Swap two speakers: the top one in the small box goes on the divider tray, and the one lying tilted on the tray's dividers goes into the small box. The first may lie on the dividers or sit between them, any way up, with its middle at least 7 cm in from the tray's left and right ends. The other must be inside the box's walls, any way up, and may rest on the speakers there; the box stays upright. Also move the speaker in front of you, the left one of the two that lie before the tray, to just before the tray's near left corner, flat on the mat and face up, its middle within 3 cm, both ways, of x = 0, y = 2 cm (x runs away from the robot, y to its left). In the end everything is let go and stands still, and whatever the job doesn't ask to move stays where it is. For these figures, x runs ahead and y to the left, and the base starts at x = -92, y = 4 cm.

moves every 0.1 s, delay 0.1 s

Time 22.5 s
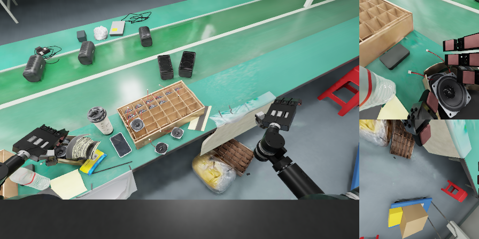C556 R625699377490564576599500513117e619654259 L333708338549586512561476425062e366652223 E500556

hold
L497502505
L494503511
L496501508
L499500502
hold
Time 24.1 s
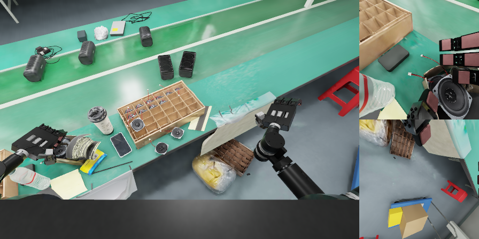C556 R625699378490564576599500513117e619654259 L332708340550586511561475425052e364652224 E500556

L500501502
Le500500501
hold
hold
L500500495
L501500491
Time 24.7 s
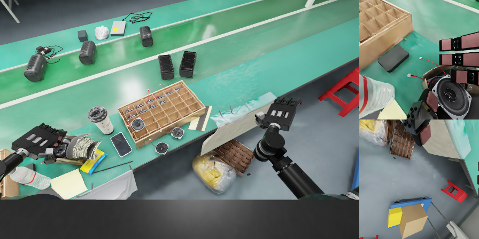C556 R625699377490564576599500513117e619654259 L332708340550586511561475425052e364652224 E500556

L501501489
L501501488
L501502492
L500502498
hold
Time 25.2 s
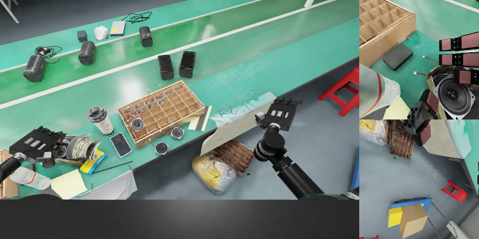C556 R625699377490564576599500513117e619654259 L332708336550586512561475425052e365651219 E500556

hold
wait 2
L505495500503499503500
L509490501506499507500
L512490500508500508510
L513490500509500507510
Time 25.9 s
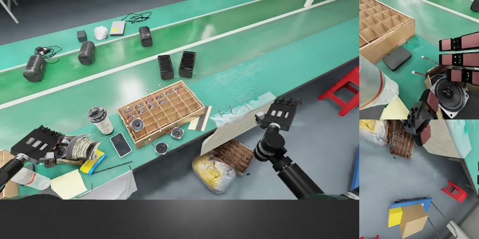C556 R625699377490564576599500513117e619654259 L334704336542589519563487424059e369652216 E500556

L509496499505500503500
L503500499
hold
hold
hold
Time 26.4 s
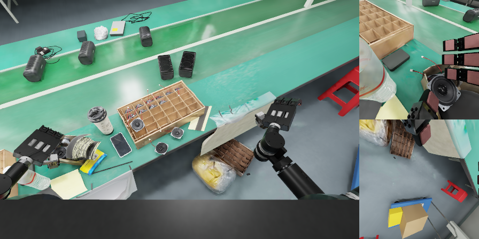C556 R625699377490564576599500513117e619654259 L337703336539589523564492423061e372651212 E500556

L505501502
L510502505
L506505505499501498500
L499508504497501497500
L494510503494500495500
L492511503492500494500
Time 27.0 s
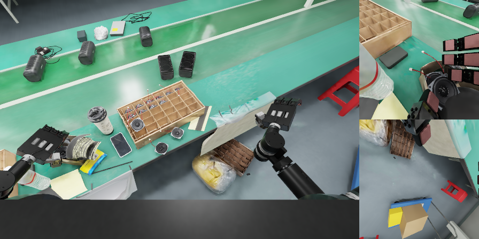C556 R625699377490564576599500513117e619654259 L338706338544588519562485423061e371652216 E500556

L491508504493500495500
L492504505494500495500
L493502506496500496500
L493501506497500498500
L496501503
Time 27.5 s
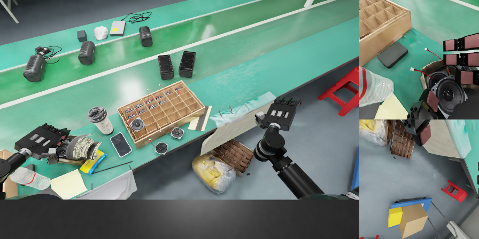C556 R625699377490564576599500513117e619654259 L335708340551585510561472426061e367653225 E500556

L498500501
hold
hold
hold
hold
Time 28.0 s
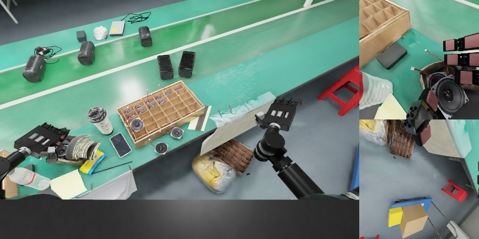C556 R625699377490564576599500513117e619654259 L334708341551586509561472426061e366653226 E500556

L499500497
L498500494501500501500
L497501492
L497501491
L498500493
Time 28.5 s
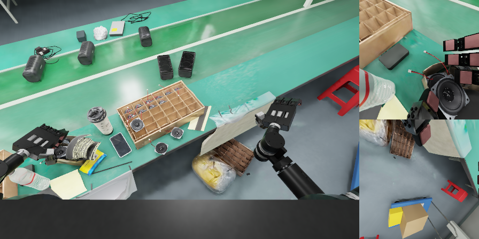C556 R625699377490564576599500513117e619654259 L333708338550586510561473425061e366652224 E500556

L499501494501500501500
L499501496
L500501498
hold
hold
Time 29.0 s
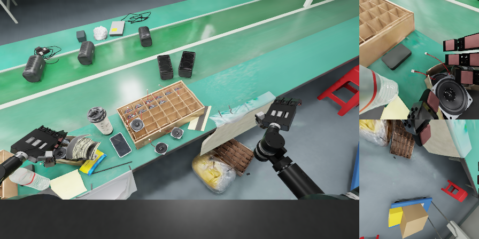C556 R625699377490564576599500513117e619654259 L332708337549586511561475425061e366652221 E500556

L499501499500500500506
L498500499500500500506
L498500501
L497500504
L497500505
L498501505
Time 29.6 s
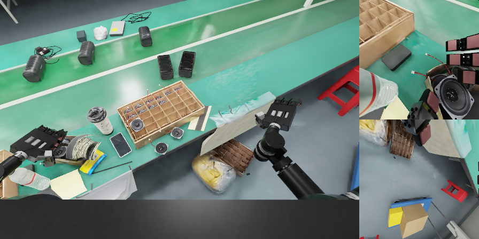C556 R625699377490564576599500513117e619654259 L332708337550586511561474425067e365652222 E500556

L499501503
hold
hold
hold
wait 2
L500500502501500501500
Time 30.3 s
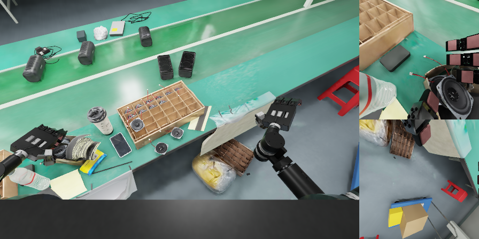C556 R625699377490564576599500513117e619654259 L331708338550586511561474425067e365652223 E500556

L500500505502501501500
L501501506501501500494
L502501505500500500494
L501501505500500500495
L501502505499500499495
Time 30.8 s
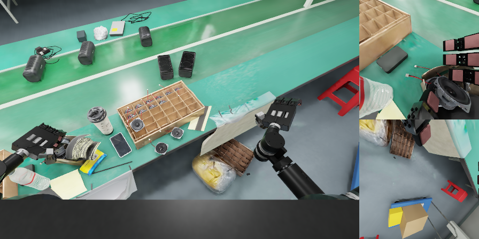C556 R625699377490564576599500513117e619654259 L331708341549587512561476424058e365652224 E500556

L501502504499500499496
L501501503500500500495
hold
hold
hold
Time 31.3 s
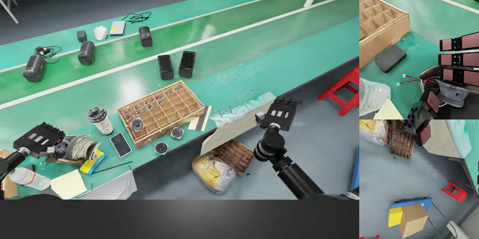C556 R625699377490564576599500513117e619654259 L332709342549586512561475425051e365653226 E500556

hold
L501491502
L501482502499500499500
L507479503499499499508
L513478503499498500508
L514486500499498500500
L513494497500498500500
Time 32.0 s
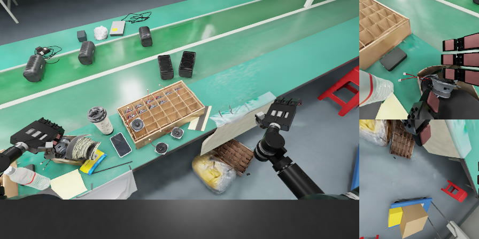C556 R625699377490564576599500513117e619654259 L336700343550586511562473427059e368653228 E500556

L511498493
L509500490
L508500489
L507500489
L504501494
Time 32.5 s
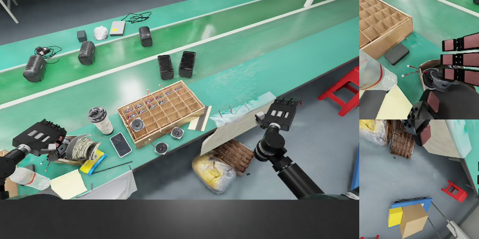C556 R625699377490564576599500513117e619654259 L341698339550586512563473427059e373654225 E500556

L501501498
hold
hold
L498492502499502500500
L497483504498505500500
L501485514498507501507
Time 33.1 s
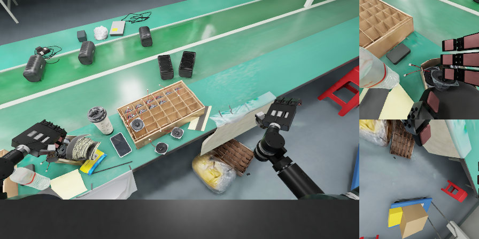C556 R625699377490564576599500513117e619654259 L342696338551586509561472426059e372654225 E500556

L507492522499508501507
L509501519499508501500
L508508514499507501500
L505506507499504500500
L501502502
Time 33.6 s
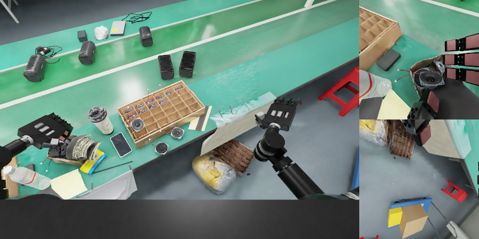C556 R625699377490564576599500513117e619654259 L345695346550587500552471420066e366653233 E500556

hold
hold
hold
L499508501501500501500
L498515502
L499518500
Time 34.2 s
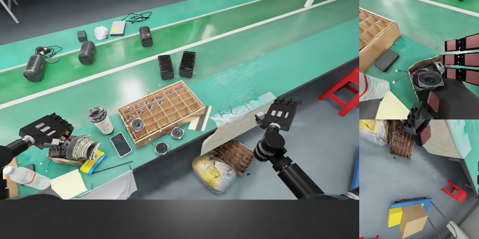C556 R625699377490564576599500513117e619654259 L345698347549587501551471419066e366653233 E500556

L498517500
L496511496504500502500
L494505492508501503500
L494505488509502504507
L492506487510503505507
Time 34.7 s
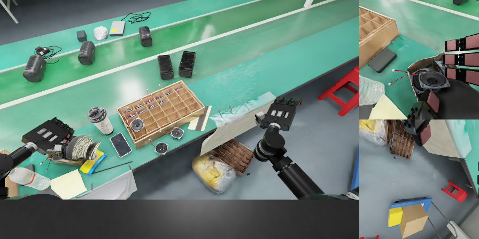C556 R625699377490564576599500513117e619654259 L342703345546588507551481416068e365653226 E500556

L492506487510502504500
L493506487509502503500
L497504492505501502500
L499502496
hold
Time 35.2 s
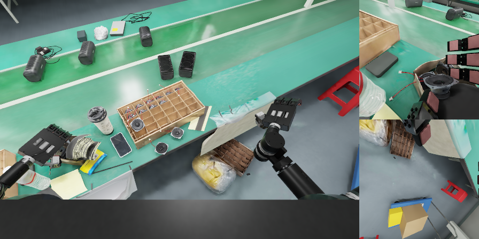C556 R625699377490564576599500513117e619654259 L339705340540589519549497413073e361649213 E500556

hold
hold
L499500498498501501500
L499499496496503502500
L496500498495503502500
L493503500495503502500
